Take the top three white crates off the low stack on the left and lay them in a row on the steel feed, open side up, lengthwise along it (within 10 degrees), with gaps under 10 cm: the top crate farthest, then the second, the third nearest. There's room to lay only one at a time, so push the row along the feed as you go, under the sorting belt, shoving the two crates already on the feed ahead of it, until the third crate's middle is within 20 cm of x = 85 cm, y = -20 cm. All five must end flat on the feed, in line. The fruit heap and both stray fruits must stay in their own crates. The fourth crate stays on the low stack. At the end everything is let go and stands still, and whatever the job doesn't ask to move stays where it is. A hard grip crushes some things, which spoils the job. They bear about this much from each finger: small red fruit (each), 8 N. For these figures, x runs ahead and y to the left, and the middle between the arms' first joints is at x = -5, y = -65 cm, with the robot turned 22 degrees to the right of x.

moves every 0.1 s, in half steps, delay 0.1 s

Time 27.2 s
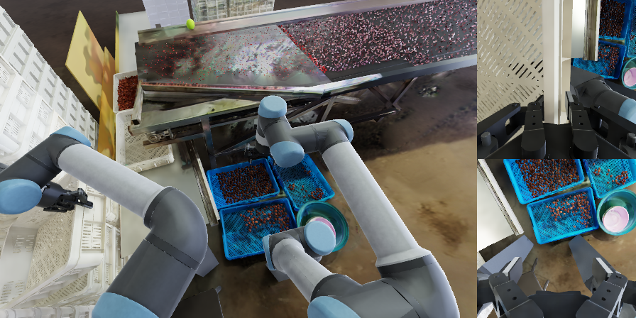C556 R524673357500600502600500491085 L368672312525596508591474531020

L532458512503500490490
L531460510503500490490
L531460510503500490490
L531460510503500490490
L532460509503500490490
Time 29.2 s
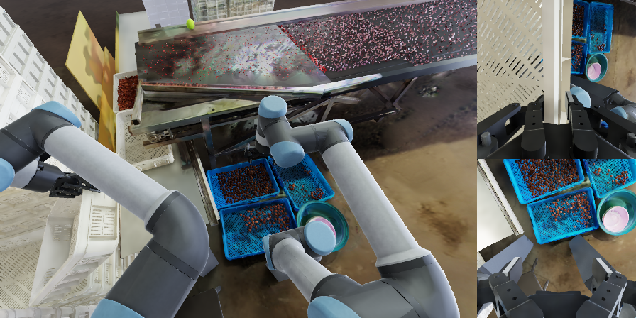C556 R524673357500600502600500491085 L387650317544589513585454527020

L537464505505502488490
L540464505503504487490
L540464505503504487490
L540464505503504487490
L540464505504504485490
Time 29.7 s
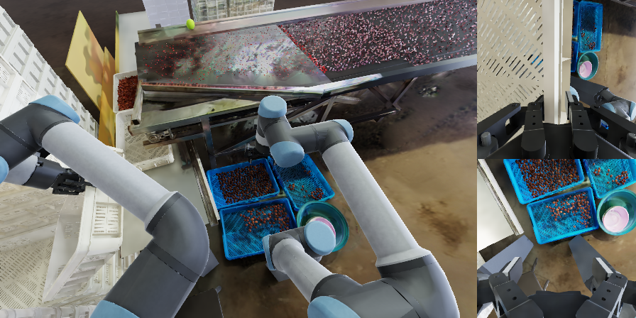C556 R524673357500600502600500491085 L393645317549586514582449525020

L537466505505504488490
L537466505505506488490
L539466507503510487490
L542466507503512487490
L542466507504514485490
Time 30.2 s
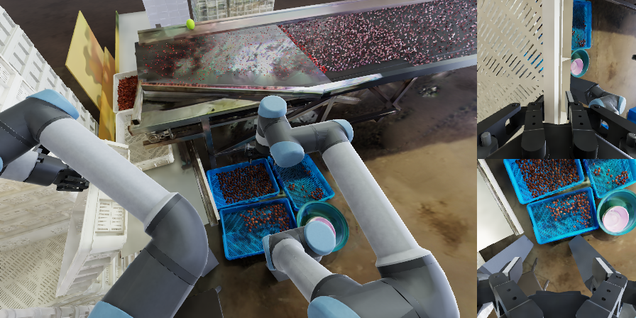C556 R524673357500600502600500491085 L399640318556582513579443521020

L542466507504516485490
L535472506503514487490
L533472510502520488490
L534472513502526488490
L535470514502532488490
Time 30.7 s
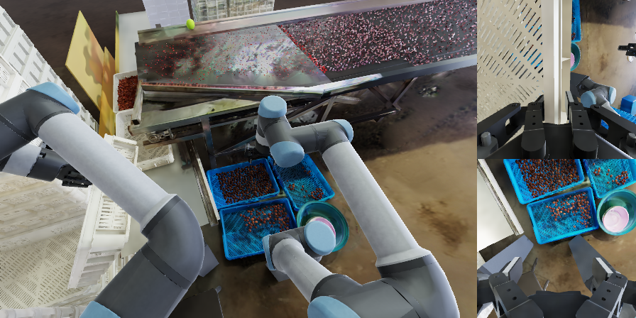C556 R524673357500600502600500491085 L404636319561579510577438514020

L528476513502528491490
L530476515502534491490
L530476515501540493490
L525480514501536493490
L525478514500544494490
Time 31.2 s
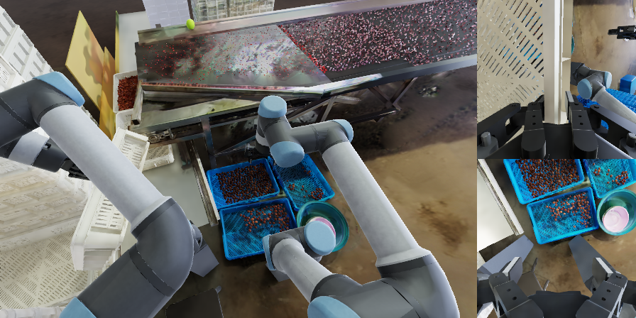C556 R524673357500600502600500491085 L408633321565576500576435501020

L527476515500548494490
L527476515500554494490
L530474515500560494490
L530474515498562496490
L528474513498564496490
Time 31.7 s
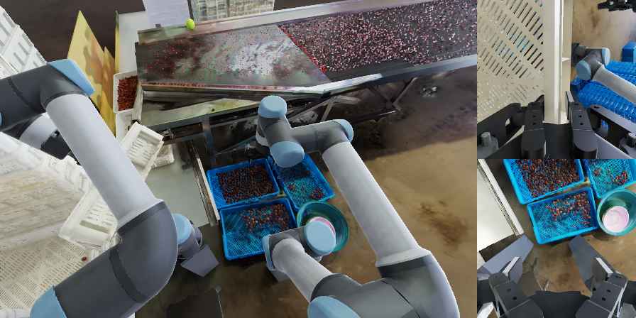C556 R524673357500600502600500491085 L412629323565575483572433482020

L528476513498564496490
L528476513498564496490
L521482510498550496490
L515486507500534497490
L510492503498520499490
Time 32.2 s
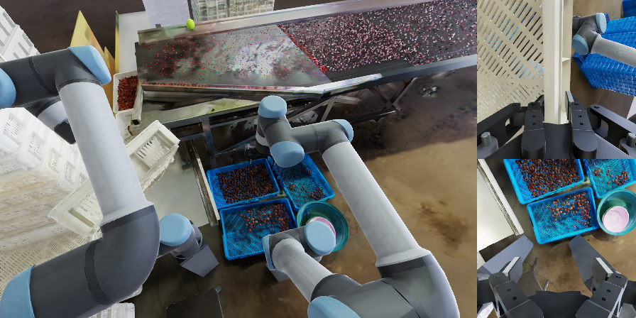C556 R524673357500600502600500491085 L416626324557574463562432460020

L506494502498510499490
L504496501
hold
hold
hold
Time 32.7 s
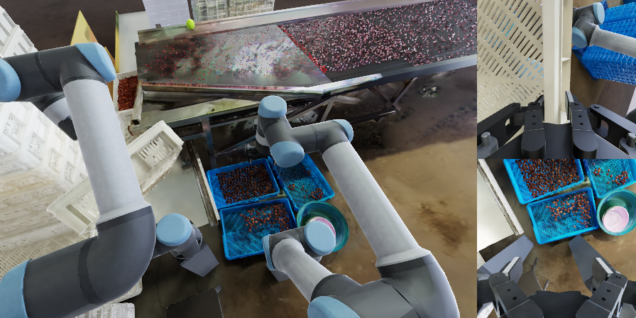C556 R524673357500600502600500491085 L417626325554573459559432457020

hold
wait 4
L496506502
L488520508504502501490
L477544515509506502490
L462576523512510505490
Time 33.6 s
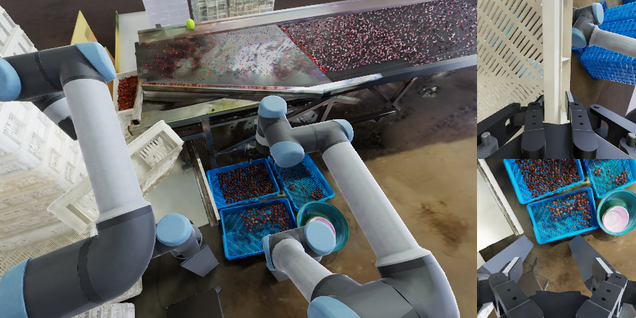C556 R524673357500600502600500491085 L417626325555573459559432456020

L446608530518516507490
L432638534522520508490
L421666535525526511490
L410692531527530512490
L406712525528532516490
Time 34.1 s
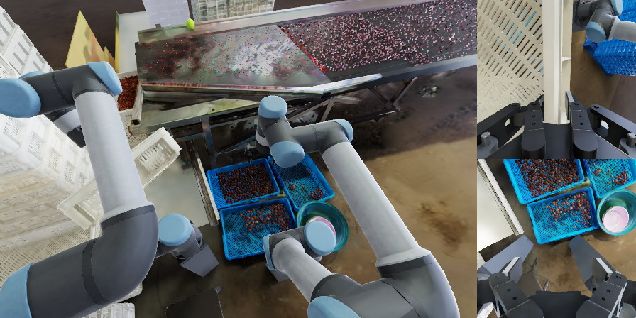C556 R524673357500600502600500491085 L407645330548579462556439444020

L400728515530534517490
L401738502529536519490
L403744488527538520490
L407744474526540522490
L413738460523540522490
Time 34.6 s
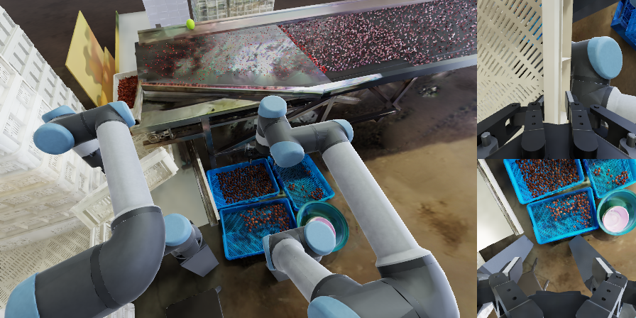C556 R524673357500600502600500491085 L394676332535588467550452428020

L422728447520538522490
L432714437517536523490
L445696429516534521490
L456676426513530522490
L466652426510528519490
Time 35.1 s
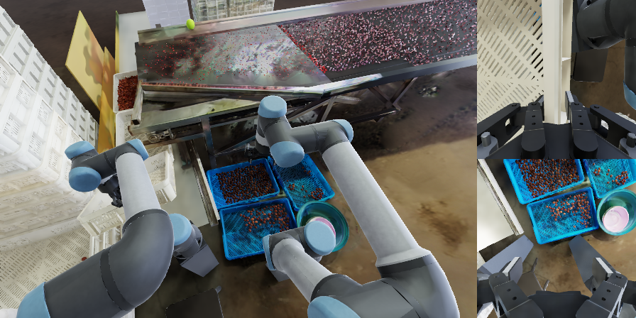C556 R524673357500600502600500491085 L383710325519594471539466414020

L473626433507524516490
L481600442507520514490
L488570456504514511490
L493544471502508507490
L496526483502504504490
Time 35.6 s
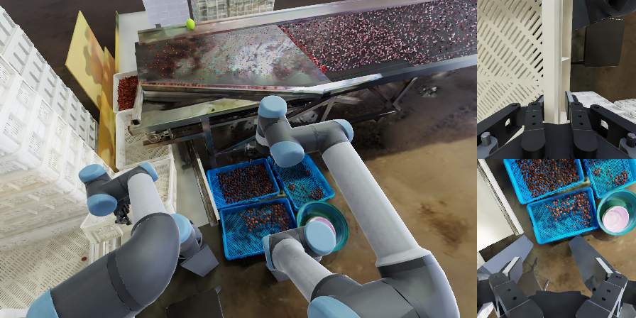C556 R524673357500600502600500491085 L379728316508596473531472409020

L498514490
L498506496
L500504497
hold
hold
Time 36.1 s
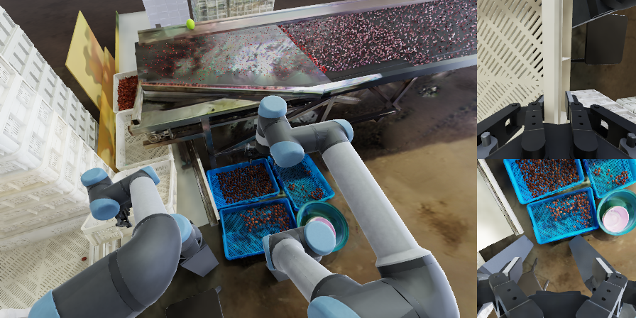C556 R524673357500600502600500491085 L378730314507596474530473409020

hold
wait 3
L500510500502500501490
L498524499504500501490
L498534499507500501490
L498542499509500502490
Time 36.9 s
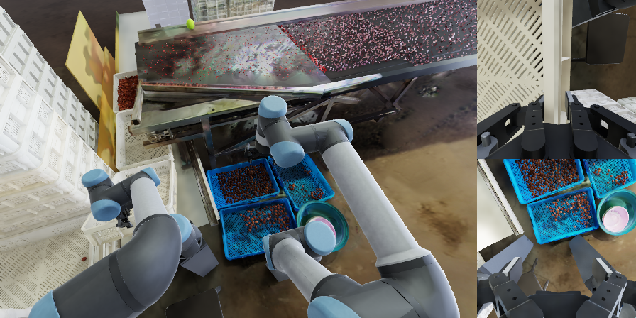C556 R524673357500600502600500491085 L378732314506597475530474408020

L498546499510500501490
L500550497512500502490
L500550497512500502490
L501548498509500502490
L500546500509498502490
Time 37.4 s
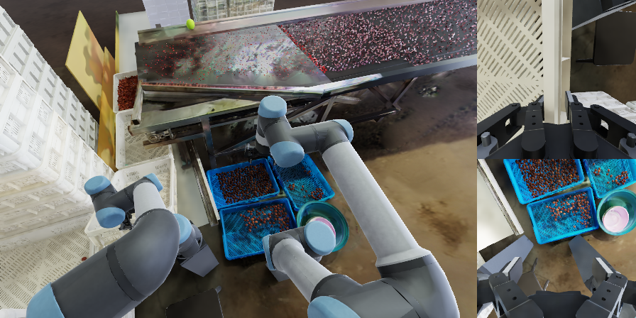C556 R524673357500600502600500491085 L378738314505598480530479407020

L499546504509498502490
L498548506510498501490
L498550509510500501490
L498550509510500501490
L498550509512500502490
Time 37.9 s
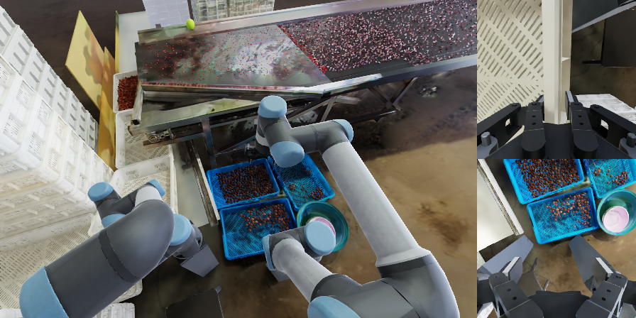C556 R524673357500600502600500491085 L378745314504599484531484406020

L497548510512500502490
L497542510510500503490
L496540515509500502490
L494538519509500502490
L500500500500500500490
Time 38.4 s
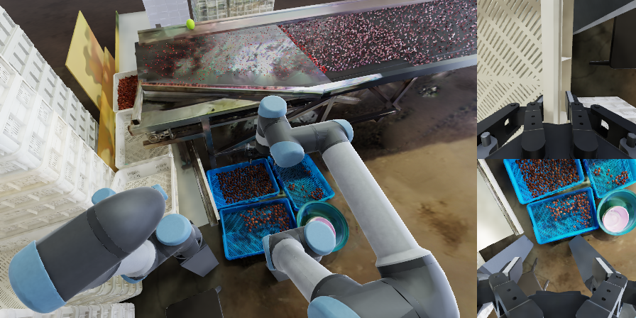C556 R524673357500600502600500491085 L377752315503599489532488406020

L500500500
L501492498
L501492498
L500494500
L499496502
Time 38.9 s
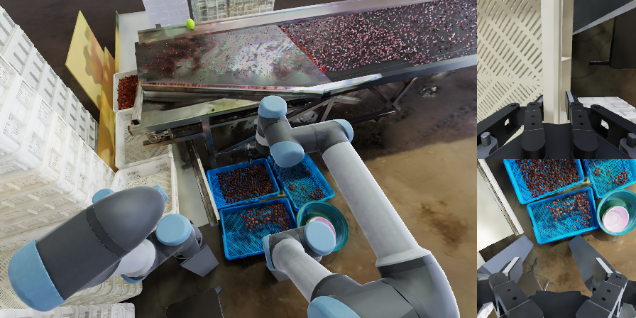C556 R524673357500600502600500491085 L378752314503599489532488406020

L497498503
L497498503
hold
hold
hold
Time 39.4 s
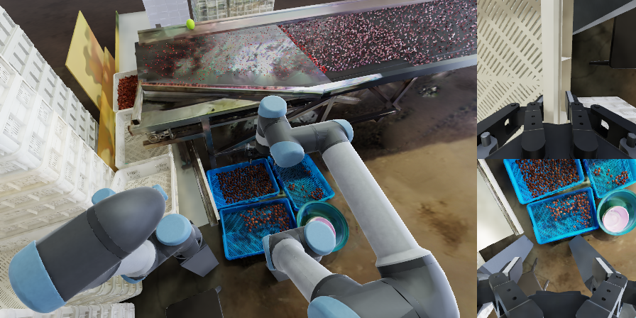C556 R524673357500600502600500491085 L377752315503599489532488406020

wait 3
L502502501
L500504503
L499506504
L499508507502500501490
L499508507
L499508507504500501490
L499510507
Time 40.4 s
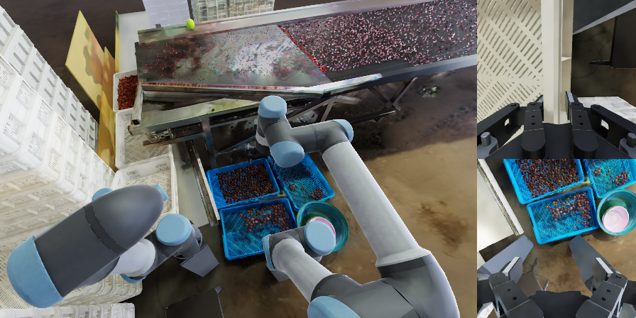C556 R524673357500600502600500491085 L377752315503599489532489406020

L499510510
L497512513
L498512514506500502490
L497514516506500502490
L496514517506500502490
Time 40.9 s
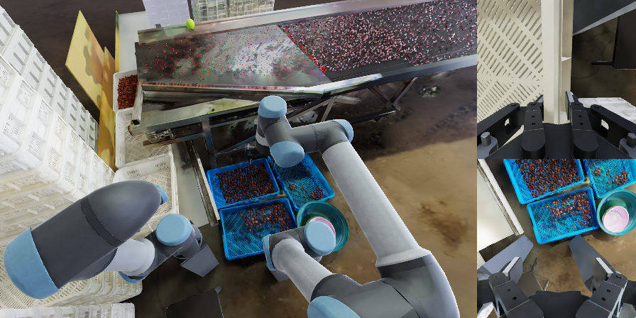C556 R524673357500600502600500491085 L377754316503599490532490406020

L496516520506500502490
L495518522507500504490
L494520526509500502490
L492522528509500502490
L493528530510500503490
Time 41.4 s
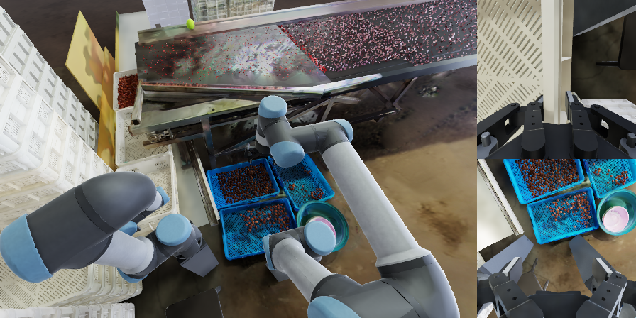C556 R524673357500600502600500491085 L376757318502600493532492406020

L491532532510500503490
L490534533512500505490
L491536535512500505490
L490538536512502505490
L490538536512502505490
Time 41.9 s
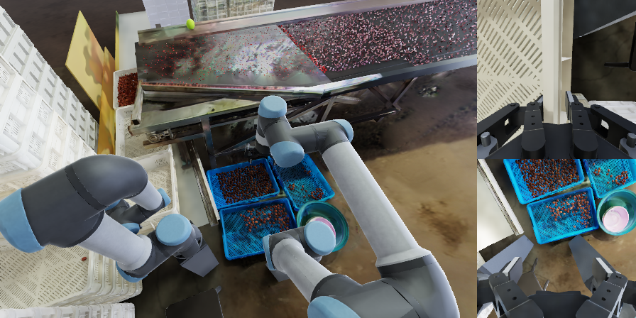C556 R524673357500600502600500491085 L375762322500600498532498405020

L490538536510502503490
L491530532510500503490
L492532528510500503490
L494534526510500503490
L494538526510500503490
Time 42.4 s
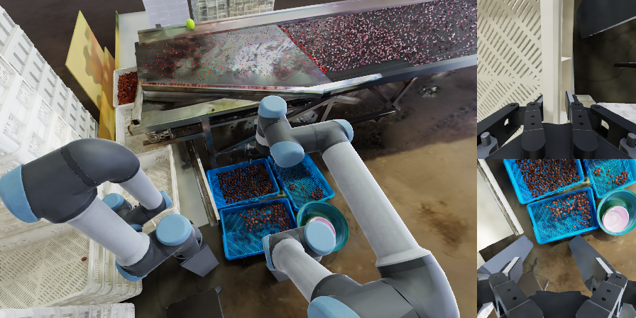C556 R524673357500600502600500491085 L374768326498600502532502405020

L494542526510500503490
L494542526510500503490
L495544525510500503490
L493544523510500503490
L495536522510500503490
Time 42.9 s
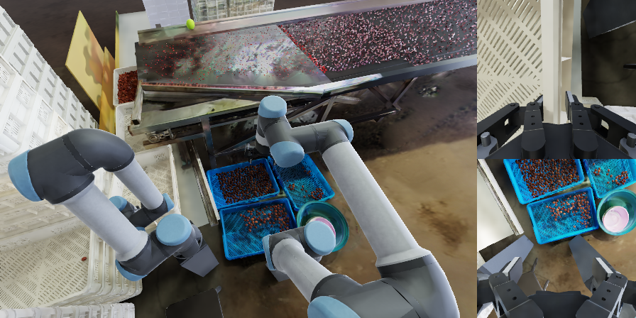C556 R524673357500600502600500491085 L373774328497600506532506405020

L492536525510500503490
L491534529510500503490
L488536532510500503490
L487536534510500503490
L487538537509502502490
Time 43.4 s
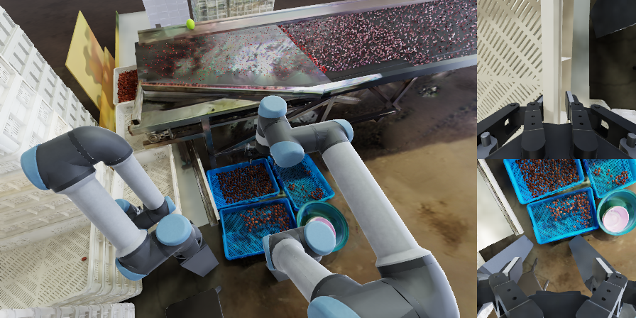C556 R524673357500600502600500491085 L372780331496599510532511406020

L487538537509502502490
L489538538509502502490
L491530532507500504490
L490528533507500504490
L490526536506500502490
